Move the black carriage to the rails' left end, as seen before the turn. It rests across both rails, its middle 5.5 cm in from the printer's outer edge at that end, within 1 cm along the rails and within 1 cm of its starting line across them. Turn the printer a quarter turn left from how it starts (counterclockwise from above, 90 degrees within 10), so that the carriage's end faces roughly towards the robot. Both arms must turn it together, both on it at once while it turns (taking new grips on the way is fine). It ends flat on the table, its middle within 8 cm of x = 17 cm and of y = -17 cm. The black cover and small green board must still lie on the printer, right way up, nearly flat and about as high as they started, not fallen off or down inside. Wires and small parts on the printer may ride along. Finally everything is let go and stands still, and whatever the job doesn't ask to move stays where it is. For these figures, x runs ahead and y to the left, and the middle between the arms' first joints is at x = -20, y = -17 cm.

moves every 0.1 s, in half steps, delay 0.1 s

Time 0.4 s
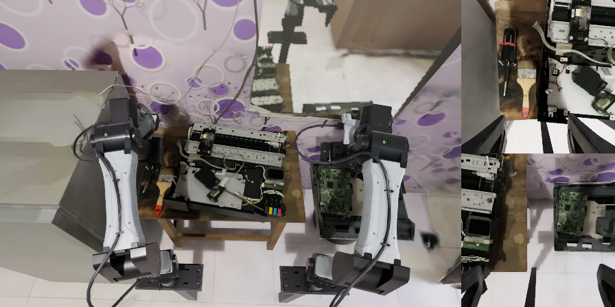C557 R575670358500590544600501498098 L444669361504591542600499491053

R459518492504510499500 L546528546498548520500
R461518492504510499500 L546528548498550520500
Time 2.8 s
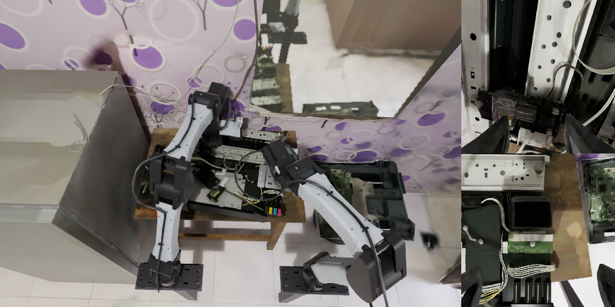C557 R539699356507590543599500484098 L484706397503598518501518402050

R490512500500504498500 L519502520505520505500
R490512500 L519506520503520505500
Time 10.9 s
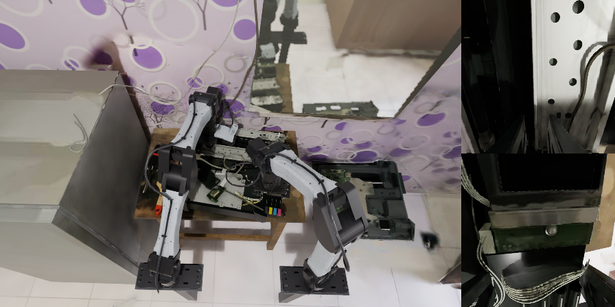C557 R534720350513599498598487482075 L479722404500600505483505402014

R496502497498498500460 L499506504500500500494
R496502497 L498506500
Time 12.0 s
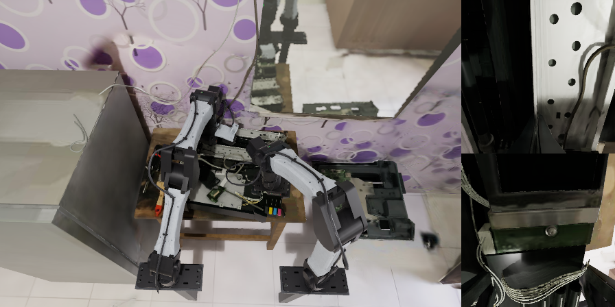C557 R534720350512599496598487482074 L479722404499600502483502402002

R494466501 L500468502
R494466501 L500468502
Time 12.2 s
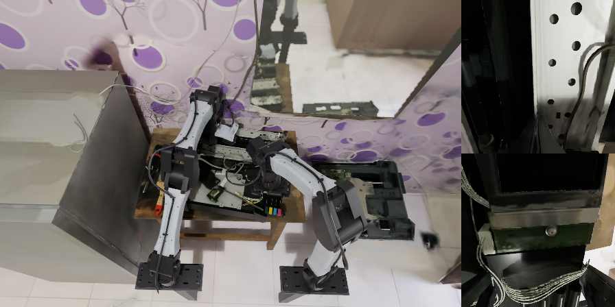C557 R534720350512599495598487482074 L479722404499600502483502402002

R495468503 L500468502
R497470506506498503490 L500468502
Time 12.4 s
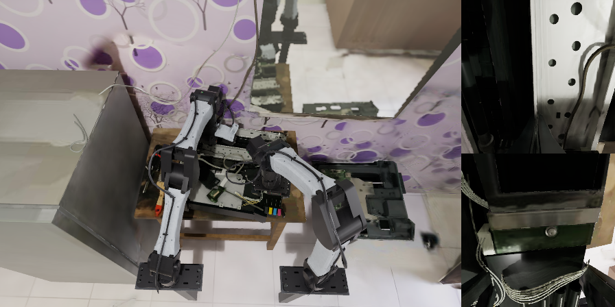C557 R534720350512599493597487481074 L479722404499600502483501402002

R496472507508498502490 L499470506506500499499
R496476511510498502490 L498472510508498500499
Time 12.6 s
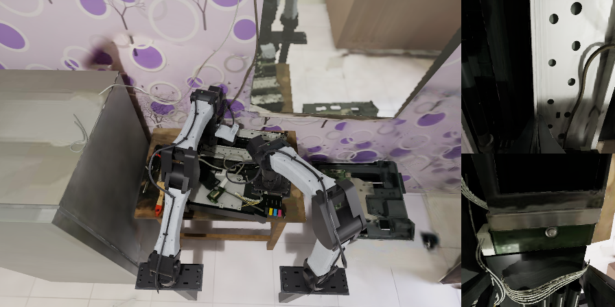C557 R534719349512599492597487481074 L479721403499600500482500402002

R495480513509498504490 L498472510508498500499
R495484513509498504490 L498474512510500500499
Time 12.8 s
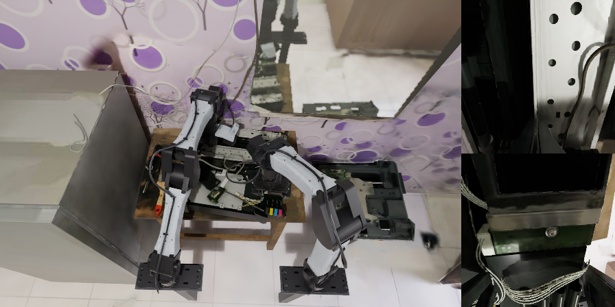C557 R534718349513599491597486482074 L479721403499600500483499402002

R494484511509498504490 L496474511510500500499
R494484511509498504490 L496476509508500500499
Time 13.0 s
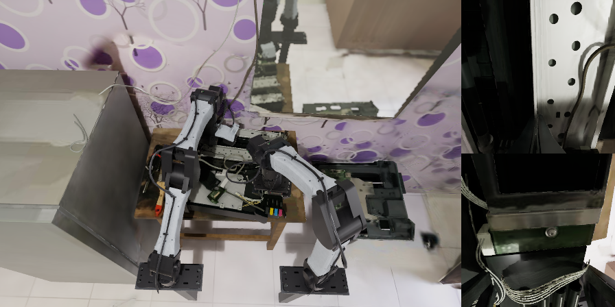C557 R535718349513599492597486482074 L479721403499600500483499402002

R494486511509498504490 L498476510508500500499
R494486511509498504490 L498476510508500500499
R494488509507500505490 L498478510508500500499
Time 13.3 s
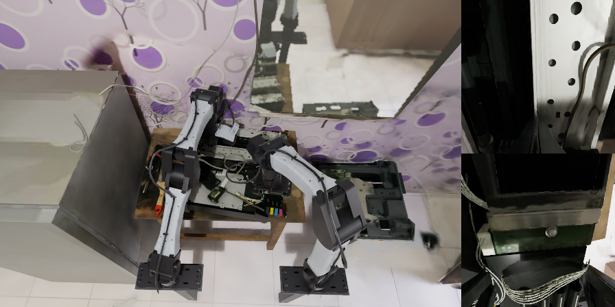C557 R535718349513599492597485482074 L479721403499600500483500401002

R493490507505500505490 L496478509508500502499
R489492506505502507490 L496480507508500502499
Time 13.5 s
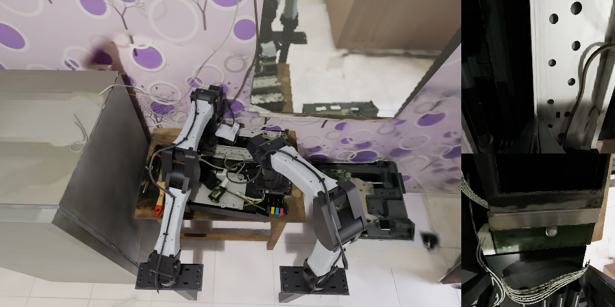C557 R535717350514599494597485483074 L480721403500600500483500401002

R489494504503502507490 L495482507506500501499
R489496502503502507490 L493486505
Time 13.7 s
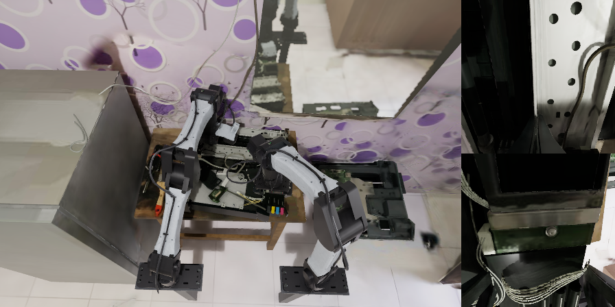C557 R536717350515599495597485483074 L480720403500600501484501401002

R489496502501502506490 L495486505
R492498500 L497490504
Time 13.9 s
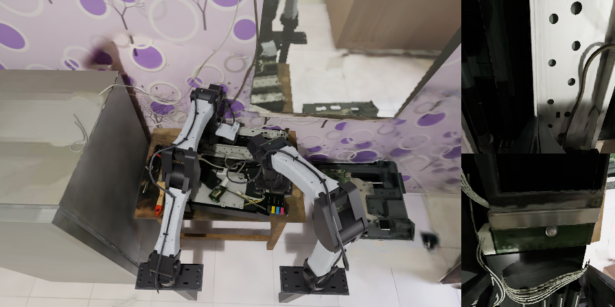C557 R536716350515599495597485483074 L480719403500600501484501401002

R492500500 L497492504
R492500498 L498494502
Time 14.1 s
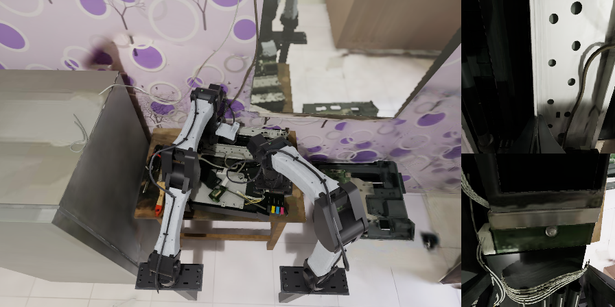C557 R536716350514599495597485483074 L480719403500600501484501401002

R492500498 L498494502
R492500498 L498494500
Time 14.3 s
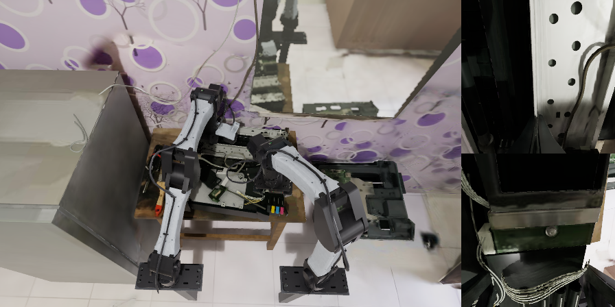C557 R535716350514599495597485483074 L480719403499600501483501401002

R494500499 L498494500
R496500499 L500494500
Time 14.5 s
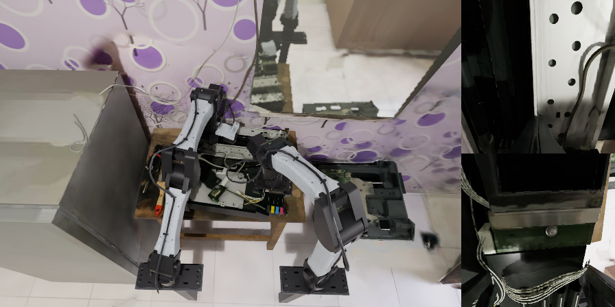C557 R535716350514599495597486483074 L480719403499600501483501401002

L502494500
L502494500
L502496500
L502496500
L502496500
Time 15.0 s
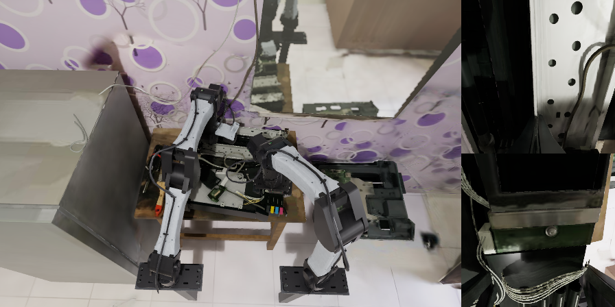C557 R535716350513599495598486483074 L479719403498600501483501401002

L502496500
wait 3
R506496501500498500490 L501494494500498498499
R512492502500494500490 L502490488500494498499
R524492503500488500490 L503490476500488500499
R536492503500480500490 L503490464500480500499
R552494506500470500490 L502492447500472500499
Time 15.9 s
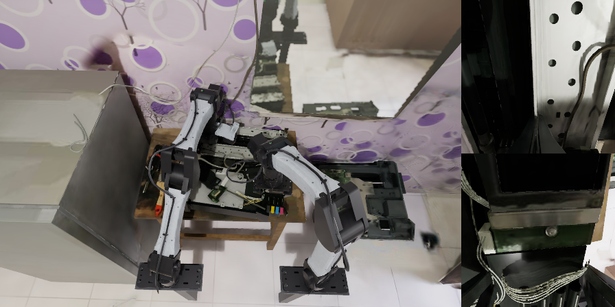C557 R536716350513599495598487485074 L479719402498600502485502401002

R564496506500464500490 L506496436498466500499
R574502506498458500490 L511504423496460501499
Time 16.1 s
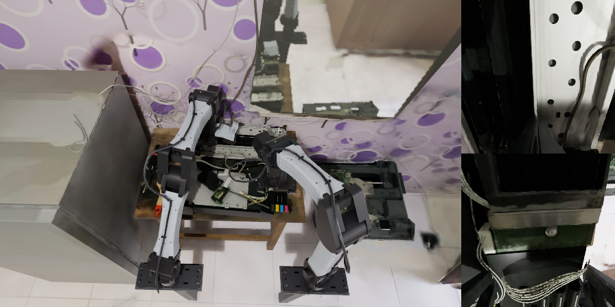C557 R539714352513599496599487491074 L479717400499600504492504400002

R578508507496454499490 L513512411491456502499
R577514511494450501490 L513520403489452502499
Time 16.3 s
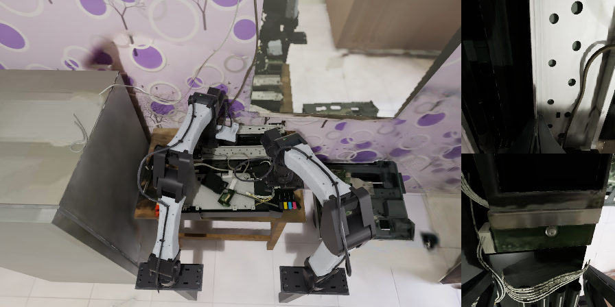C557 R544713353513599498599487501074 L480715395499600505502506400002

R574518517492446500490 L509524400489448504499
R564520525492444500490 L507526400487446504499
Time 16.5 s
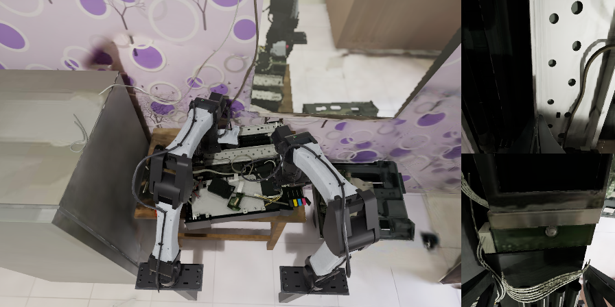C557 R550712355513599499598487513074 L481714389498600505515506401002

R555520531492444500490 L507526400487446504499
R543520541490442500490 L505526403487444504499
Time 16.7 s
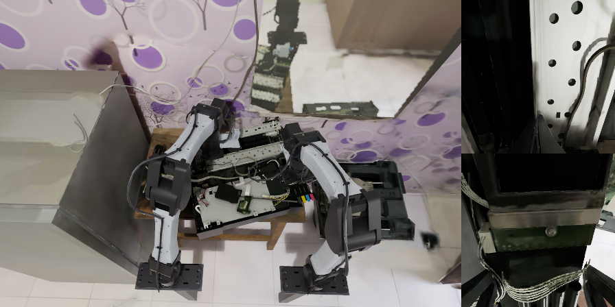C557 R555712358512599501596488526074 L482714382497600504527505404002

R534520554490442500490 L502526409487444504499
R521524569490440500490 L498530418487440504499
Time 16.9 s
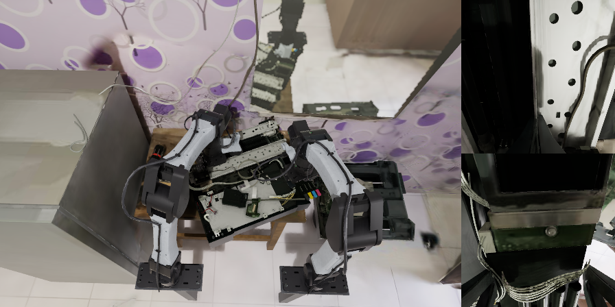C557 R559711361512599503592488538074 L483713376497600504539505408002

R510530573486440499490 L497536422487442504499
R502536574484440499490 L499540422485442503499
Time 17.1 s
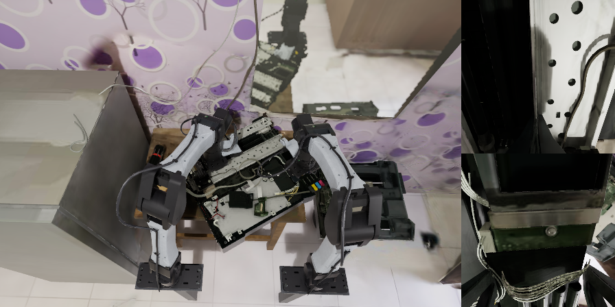C557 R560709367512599506585487550074 L483712371497600504552505415002

R494540572484440499490 L501540423483442505499
R491540568482442499490 L507540424483442505499
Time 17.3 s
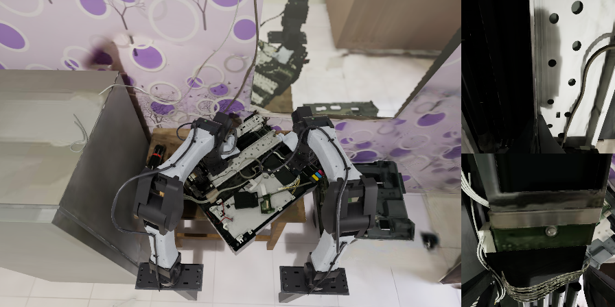C557 R560709374511599508577486562074 L483712367497600504564505423002

R487542567482442497490 L513540425483444503499
R483542566480442496490 L519540424481444502499
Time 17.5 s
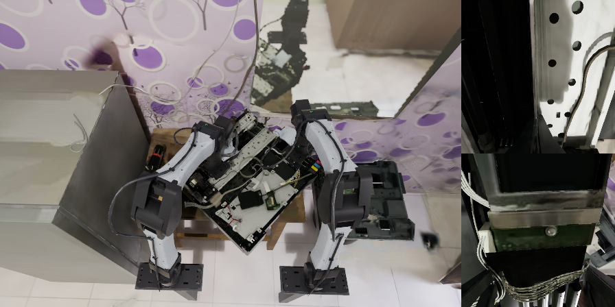C557 R558709381510599510567486573074 L484712364496600503574505433002

R481546566480444496490 L522542427481444502499
R478546559483448495490 L524542431482448500499
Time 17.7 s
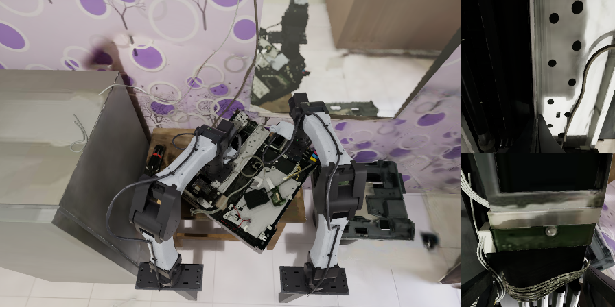C557 R557708388510599511556485581074 L486712360496600503583504444002

R477550546481454494490 L521542437481452502499
R482550529481464494490 L513540443481464502499
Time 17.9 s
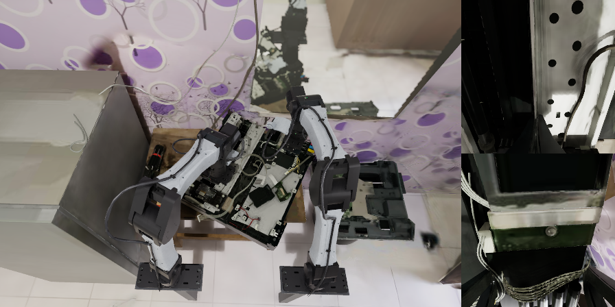C557 R555708395509599512545485588074 L488712357497600502589504455002

R486552520481470494490 L514540450481470502499
R487554512481474494490 L512540451481472502499
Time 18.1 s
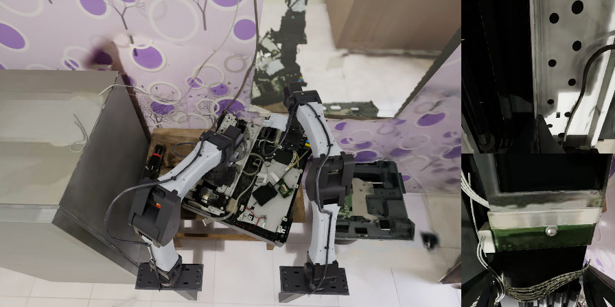C557 R553708399508599513537485592074 L490712356497600502593504463002

R488554508481476494490 L511540453481474502499
R492554500481480494490 L506540456481480502499
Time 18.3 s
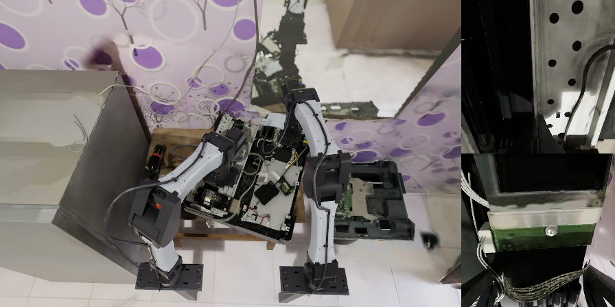C557 R552708401507599513532485594074 L491712354497600502595504469002

R493554496481484494490 L504542458481482502499
R493554496481484492490 L504542460481484502499
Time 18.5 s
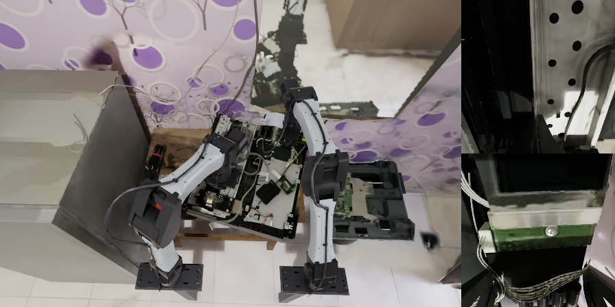C557 R551708402507599513528485595074 L492713354497600502596504472002

R493556496481484492490 L504542458479482502499
R497556495481486492490 L502544460479484502499
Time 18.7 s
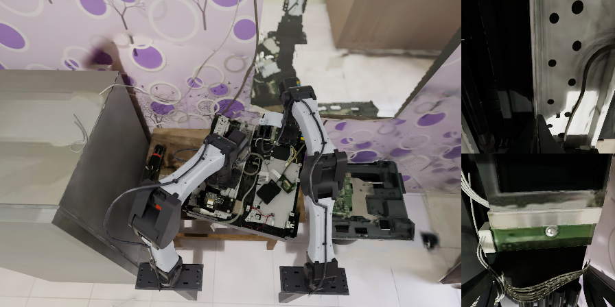C557 R549708403506599514526485596074 L492713353497600501597504475002

R497558493481486492490 L504544460481486502499
R497558493481486492490 L504546460481486502499
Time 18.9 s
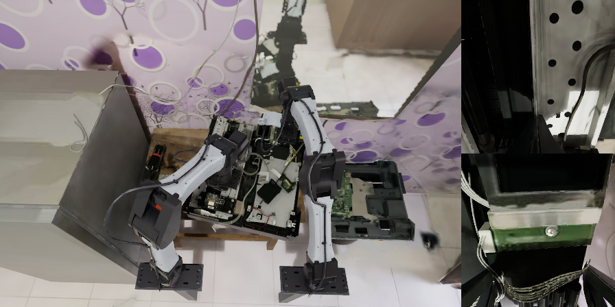C557 R549709404506599514523485596074 L492713352496600501597504477002

R502556490482488490490 L503544462481488502499
R504554489482492490490 L501542465481490502499
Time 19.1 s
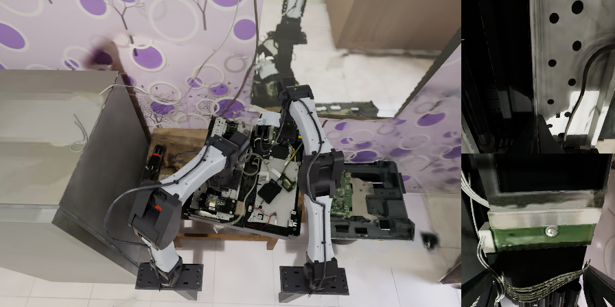C557 R548709405505599514521485597074 L493713352496600501598504480002

R507552485482494490490 L498540467481492502499
R507552485482494490490 L498540467481494502499
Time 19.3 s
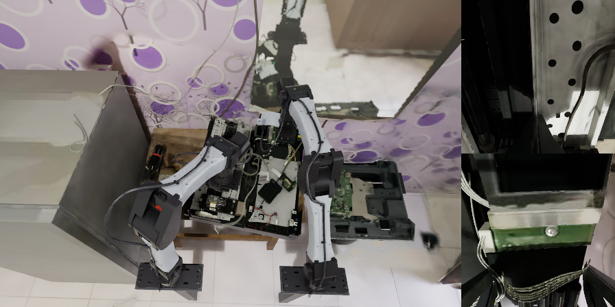C557 R547709405505599514520485597074 L493713352496600501598504481002

R507552483482494490490 L498540467481494502499
R509552483481496492490 L498538469481496502499
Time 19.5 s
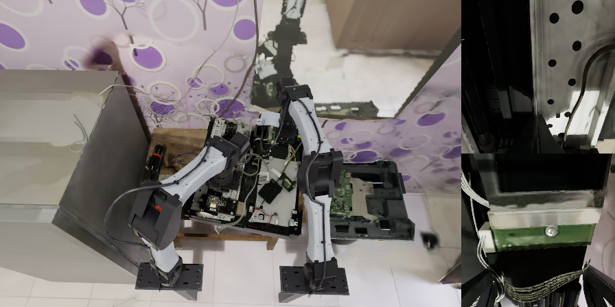C557 R547710405506599513519486597074 L493714351497600501598503482002

R511542484483498493490 L496530477485498503499
R514530489489500494490 L497522485489500504499
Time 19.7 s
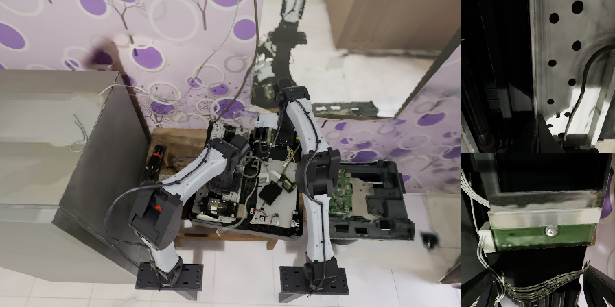C557 R546713404506599510517489598074 L493716349498600497599501484002

R512516492493502495490 L497516495493502503499
R513510494497502495490 L498512500495502503499
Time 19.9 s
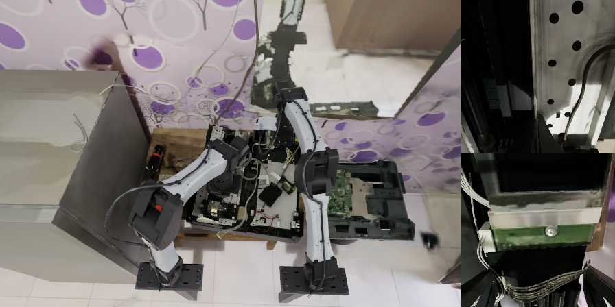C557 R546714404507599508516491598074 L493717348499600495599501484002

R513510494497502495490 L496512499497502506499
R511510494497502495490 L496510501497502506499
R511508494 L498510502
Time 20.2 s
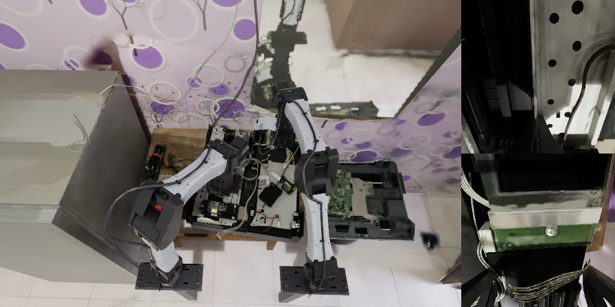C557 R546715404507599508516491598074 L494717348499600495599500484002

R511506496 L498508502
R509500498 L496504501
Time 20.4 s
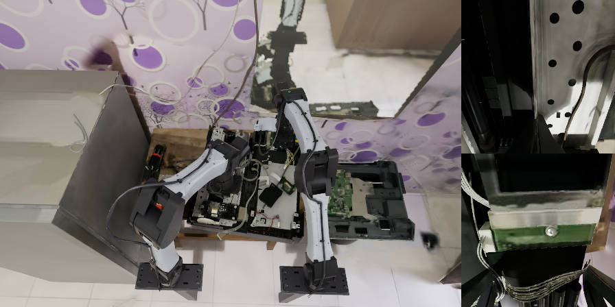C557 R546716403508599507516492598074 L494718347499600493599500484002

R506498499 L495500503
R506498499 L495498503
